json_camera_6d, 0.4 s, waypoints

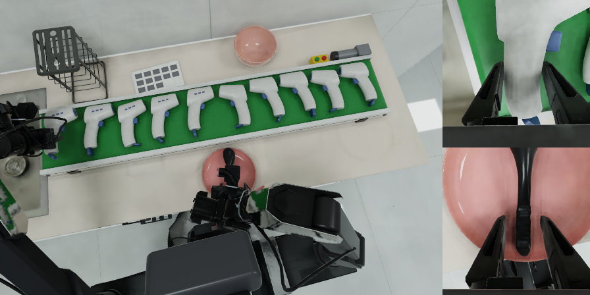R 23 121 815, 0 -29 96, 100 7 2, 33. L -505 -29 791, 0 -14 99, 100 -4 0, 40. Camera 855, 0 -25 -97
{"right": {"position": [0.023, 0.121, 0.815], "rotation": [0.070, -0.954, -0.291, 0.998, 0.066, 0.022], "gripper": 0.033}, "left": {"position": [-0.505, -0.029, 0.791], "rotation": [-0.037, -0.989, -0.142, 0.999, -0.037, -0.003], "gripper": 0.040}}

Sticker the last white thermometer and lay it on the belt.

{"right": {"position": [0.025, 0.125, 0.816], "rotation": [0.050, -0.957, -0.285, 0.999, 0.048, 0.015], "gripper": 0.036}, "left": {"position": [-0.513, -0.027, 0.821], "rotation": [-0.018, -0.988, -0.156, 1.000, -0.019, 0.004], "gripper": 0.000}}
